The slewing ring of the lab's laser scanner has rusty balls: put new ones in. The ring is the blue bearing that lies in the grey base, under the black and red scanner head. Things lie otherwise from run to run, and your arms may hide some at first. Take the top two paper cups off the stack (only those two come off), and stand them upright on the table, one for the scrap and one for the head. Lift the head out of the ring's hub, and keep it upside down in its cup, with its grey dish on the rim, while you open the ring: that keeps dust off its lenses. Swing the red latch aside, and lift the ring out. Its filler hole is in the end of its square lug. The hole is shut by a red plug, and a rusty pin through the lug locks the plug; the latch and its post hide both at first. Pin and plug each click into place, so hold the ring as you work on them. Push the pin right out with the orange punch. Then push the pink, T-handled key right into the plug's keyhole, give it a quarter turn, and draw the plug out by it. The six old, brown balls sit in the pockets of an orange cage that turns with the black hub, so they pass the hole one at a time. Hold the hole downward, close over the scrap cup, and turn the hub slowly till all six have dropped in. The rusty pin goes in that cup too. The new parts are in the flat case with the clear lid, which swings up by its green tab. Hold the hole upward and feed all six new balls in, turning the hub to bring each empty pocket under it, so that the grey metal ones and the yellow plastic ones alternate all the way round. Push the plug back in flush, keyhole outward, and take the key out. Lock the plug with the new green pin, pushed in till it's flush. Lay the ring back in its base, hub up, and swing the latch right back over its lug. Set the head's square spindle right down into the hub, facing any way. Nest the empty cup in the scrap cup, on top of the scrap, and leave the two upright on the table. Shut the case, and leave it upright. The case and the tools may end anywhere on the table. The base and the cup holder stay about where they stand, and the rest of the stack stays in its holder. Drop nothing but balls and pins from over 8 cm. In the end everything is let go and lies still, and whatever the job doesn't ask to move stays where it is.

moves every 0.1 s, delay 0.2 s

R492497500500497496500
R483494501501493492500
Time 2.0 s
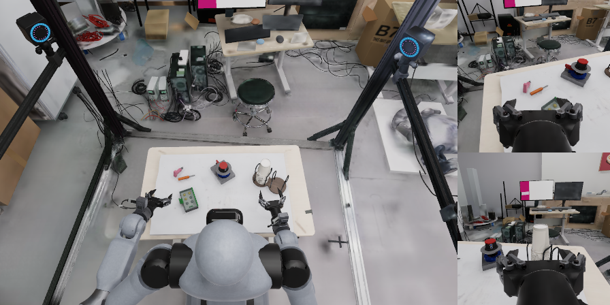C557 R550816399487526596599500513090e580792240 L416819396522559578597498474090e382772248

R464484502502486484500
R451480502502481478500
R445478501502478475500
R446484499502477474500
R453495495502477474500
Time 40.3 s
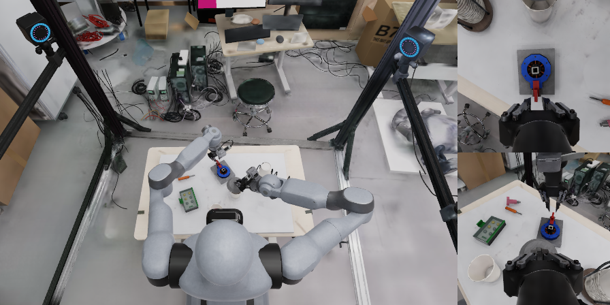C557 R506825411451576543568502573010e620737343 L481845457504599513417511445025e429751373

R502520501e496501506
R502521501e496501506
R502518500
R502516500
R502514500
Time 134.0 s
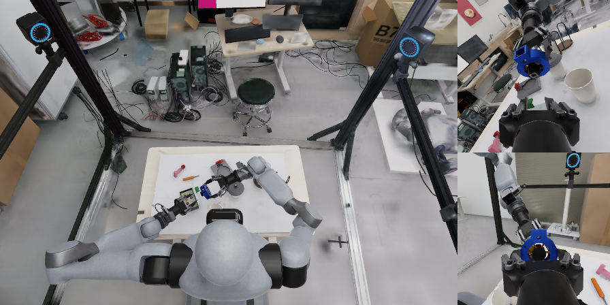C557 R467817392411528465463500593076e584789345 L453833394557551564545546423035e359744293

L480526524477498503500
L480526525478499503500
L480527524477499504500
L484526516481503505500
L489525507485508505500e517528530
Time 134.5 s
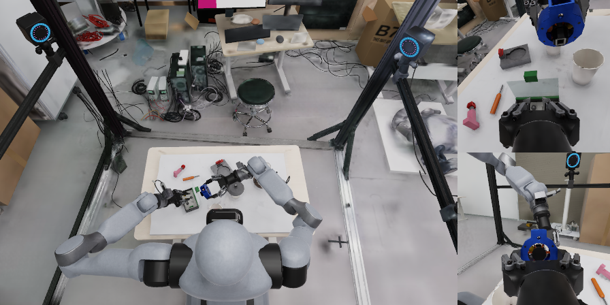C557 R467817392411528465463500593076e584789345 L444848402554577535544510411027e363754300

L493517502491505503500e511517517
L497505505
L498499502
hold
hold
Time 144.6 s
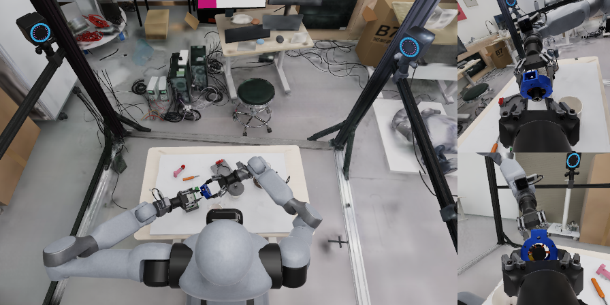C557 R467817392411528465463500593076e584789345 L461821391575544548541525412039e359740295

L463544516485499514500
L466544522485499514487
L465544523485499514487
L468541521486499513491
L470537520487499511500
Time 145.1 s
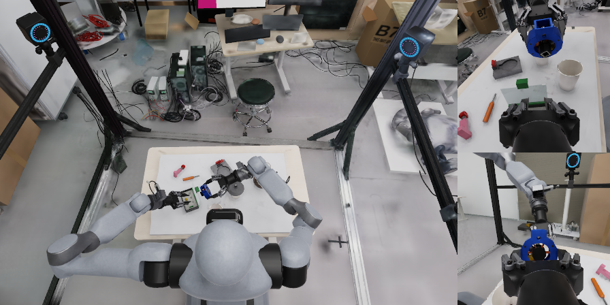C557 R467817392411528465463500593076e584789345 L444843395562572532537509407028e360746299

L479527514491499508500e511526516
L486518511495498505500e508518510
L495508505497499502500
L498503502
hold
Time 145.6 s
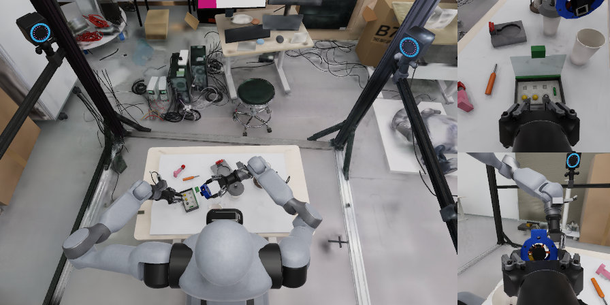C557 R467817392411528465463500593076e584789345 L434854400552583521537500407027e364757306

hold
L500502499
L500502499
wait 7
L505509502
L510518503
L511518502
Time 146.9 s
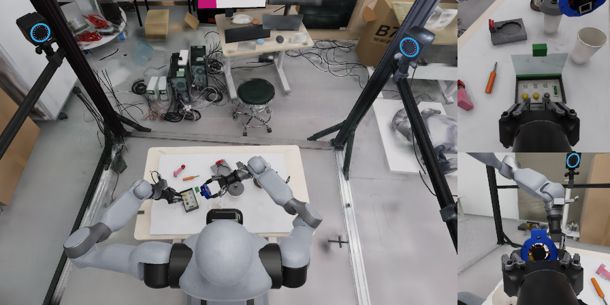C557 R467817392411528465463500593076e584789345 L435855401552583521537500407027e365758307

L507513502
L503508503
L502505502
L501502501501500500474
L500501501501500500474
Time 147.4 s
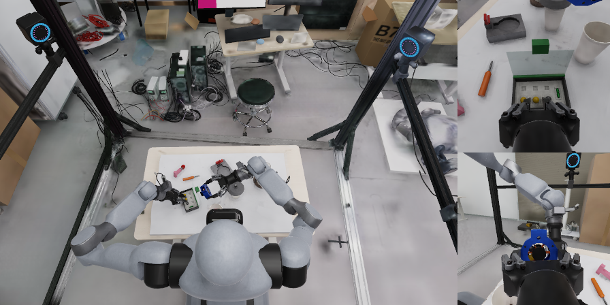C557 R467817392411528465463500593076e584789345 L438862402552583520537499407027e367763310

L500500499500500500484
L500500500500500500488
L500500500500500500488
L500500499500500500488
L499492499
L497484498
L502467497501500497490
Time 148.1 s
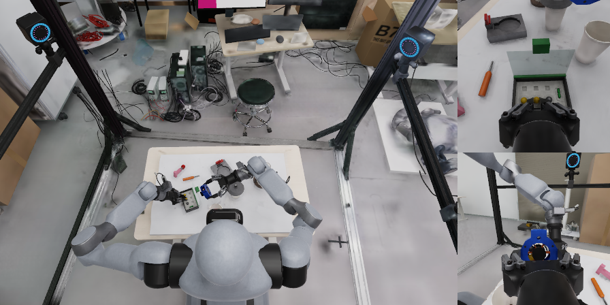C557 R467817392411528465463500593076e584789345 L438861402552583521538500407014e366761309

L508455497503500495490
L517446494504501493490
L523442492504501491490
L526439491505501490490
L525440491505502490490
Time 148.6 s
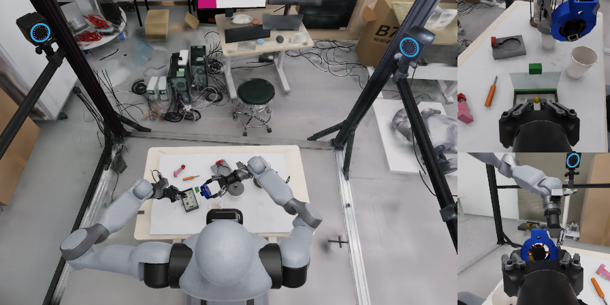C557 R467817392411528465463500593076e584789345 L444840400560576524538499408014e362752304

L525441489505502491490
L525440490505501491490
L526440490504501490490e495480486
L526441490504502490490e496482488
L528462490505502489490
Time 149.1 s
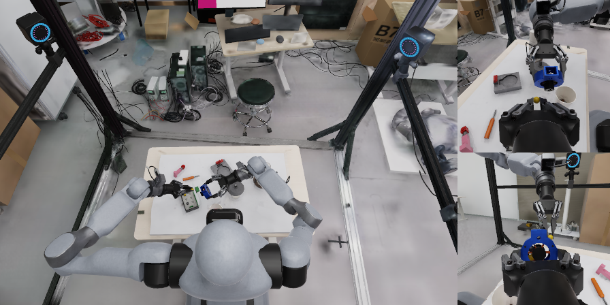C557 R467817392411528465463500593076e584789345 L456810396572562529538500407014e359742297

L531483489506501489490
L523505490502501493490
L514513495
L505509501
L501503501
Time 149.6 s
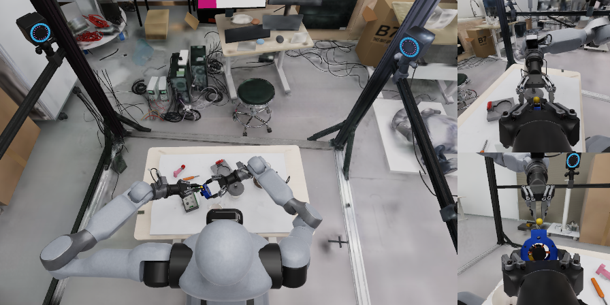C557 R467817392411528465463500593076e584789345 L468802393581550532536501407014e359740295

hold
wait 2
L500499500500500501514
L500499500500500501513
L492500497500500500511
L483503493
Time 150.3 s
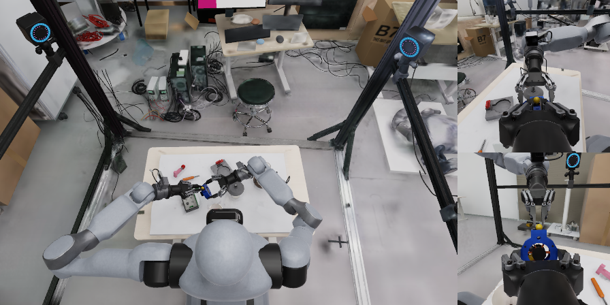C557 R467817392411528465463500593076e584789345 L468803393580550532536501407023e359742296

L480513493494502497522
L484519494488504495521
L490523501483504492515
L495523505480505491500
L498524507480505491500
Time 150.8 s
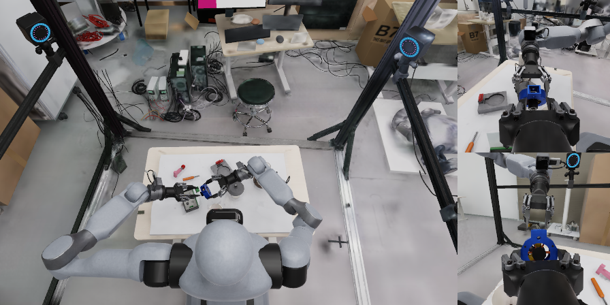C557 R467817392411528465463500593076e584789345 L462809389586548519530485406046e360745297

L497523508481505491500
L501518507486503493500
L505514508490501496500
L510506504495501498500
L513502504
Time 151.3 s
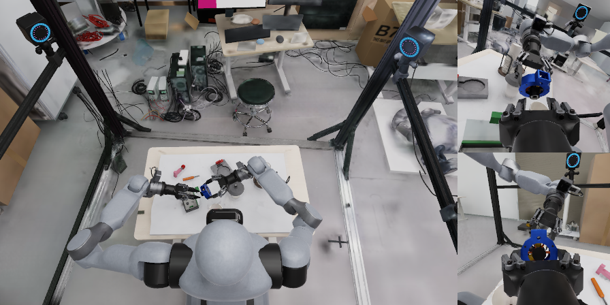C557 R467817392411528465463500593076e584789345 L463819391593538499518455413046e367762308

L510499502
L508499500
L504499500500501500460
L503499499500501500460
L501499500500500500466
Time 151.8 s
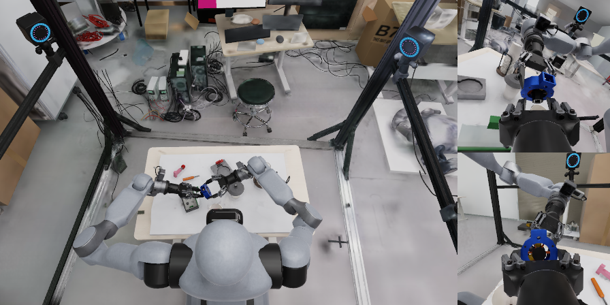C557 R467817392411528465463500593076e584789345 L467820392593537499517453413035e369765310

L500500500500500500477
L500500500504499501477
L500500500507497502477
L499500500514495505490
R499499499 L499499500520493507490
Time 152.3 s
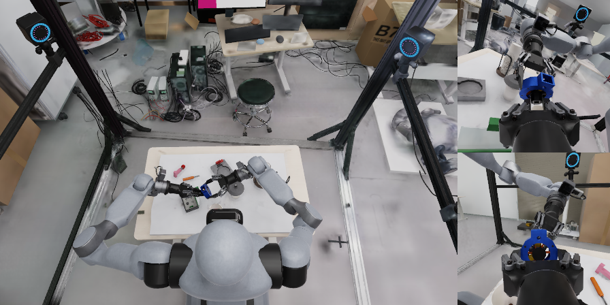C557 R467817392411529465464500593076e584789345 L467820392592538502519458411024e367763308

R499499498 L499499500524492508490
R499499498 L499499499524492509490
R499499497 L499499499524492509490
R499499497 L499499498524492509490e491477479
R499500497 L499500498523492508490e494481483
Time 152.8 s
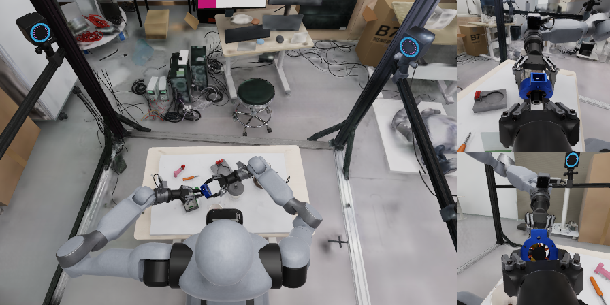C557 R467817393410528466464500593076e584789345 L467819394583545532536500407024e362753297

R500500497 L499500498522493508490
R500500497 L499500497520493508490
R500500496 L500500497519493507490
R500501497 L500501497513495505490
R500501497 L500502497508497503490
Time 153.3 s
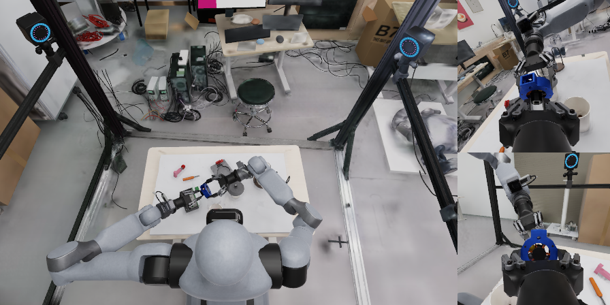C557 R467816393410528466464499593076e584789345 L466819394570538560545542421024e360746291

R500501498 L500502499503499501490
R500501498 L500502499
L500502499500500500515
L500501499500500501515
L500501499500500500514
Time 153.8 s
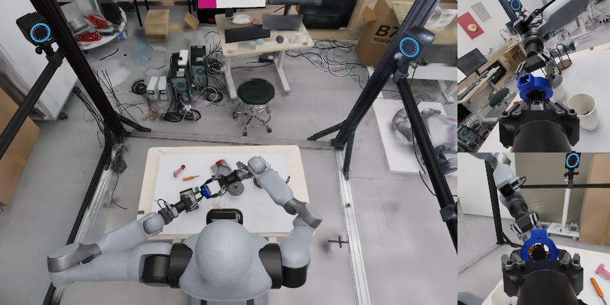C557 R467817392411528465464500593076e584789345 L466819394567535565546549426025e360746290

L501500499500501500505
hold
hold
hold
hold
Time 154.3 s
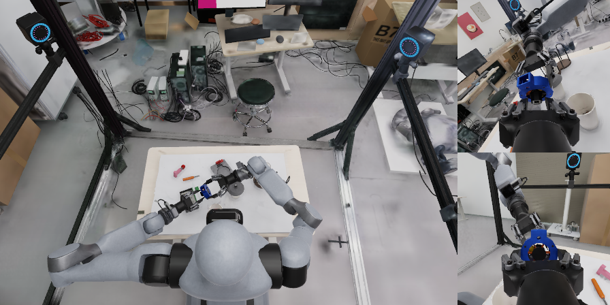C557 R467817392411528465463500593076e584789345 L466819394568536564545549425039e359745290

L494501497
L488501494
L479510493496499501500
L474516492493499503500
L471527497487500506500
L472534501482501508500
L471535509480500509500
